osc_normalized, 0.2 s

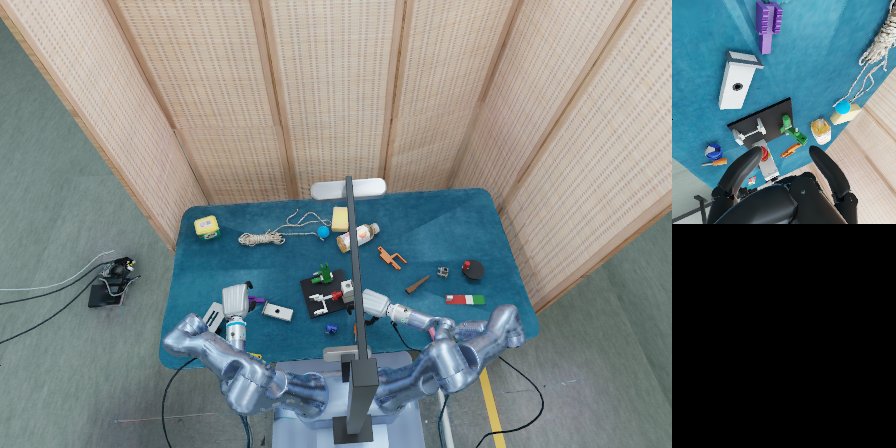R 269 -52 93, -44 55 -71, 55 79 28, 47, tips -35 95 118, -52 130 136, -52 87 95, -55 85 65, -70 83 53. L 341 305 175, 43 -54 -73, 89 13 43, 41, tips 23 97 120, 45 126 140, 38 76 82, 48 74 63, 62 70 51. Camera -181 36 1406, 54 -2 -84, -6 -100 -1

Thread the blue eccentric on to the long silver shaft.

[-0.025, 0.174, -0.054, -0.023, 0.027, 0.120, -0.15, 0.000, 0.000, 0.000, 0.000, 0.000, 0.000, 0.000, 0.000, 0.000, 0.000, 0.000, 0.000, 0.000, 0.000, 0.000, -0.012, 0.177, 0.055, 0.030, -0.074, -0.001, 0.01, 0.000, 0.000, 0.000, 0.000, 0.000, 0.000, 0.000, 0.000, 0.000, 0.000, 0.000, 0.000, 0.000, 0.000, 0.000]
